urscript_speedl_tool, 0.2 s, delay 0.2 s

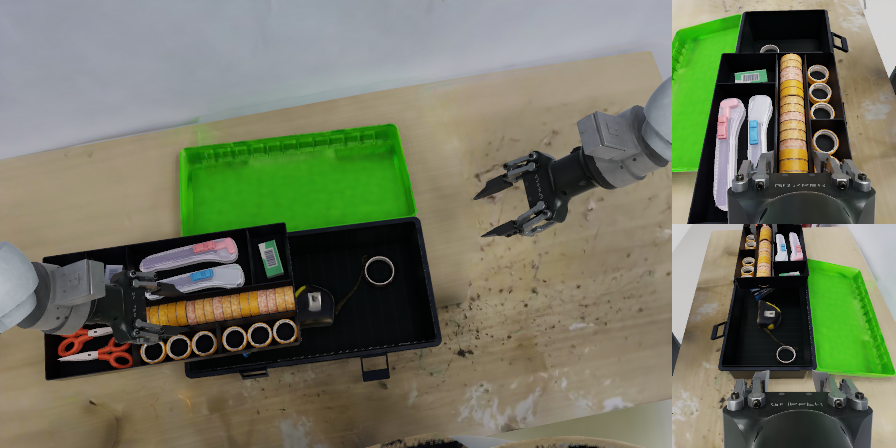R 198 896 330, -61 79 -8, -13 0 99, 52. L -214 981 217, 54 84 11, 15 3 -99, 47. Camera 1118, 0 94 33, 100 0 0

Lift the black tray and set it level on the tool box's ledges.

speedl(in_tool([-0.002, -0.001, 0.001, 0.00, 0.00, 0.00]), a=5) # right
rq_move(127) # right
speedl(in_tool([0.186, -0.006, 0.120, 0.05, -0.03, 0.03]), a=5) # left
rq_move(248) # left
